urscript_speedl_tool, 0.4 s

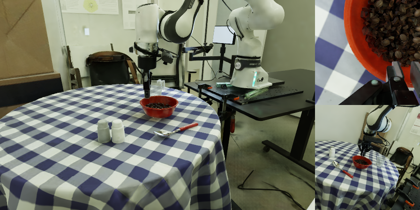R -44 267 791, -1 100 0, -3 0 -100, 17. Camera 347, 0 37 93, 100 0 0

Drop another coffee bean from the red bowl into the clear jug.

speedl(in_tool([0.010, -0.002, 0.051, 0.00, 0.00, 0.27]), a=5)
rq_move(206)
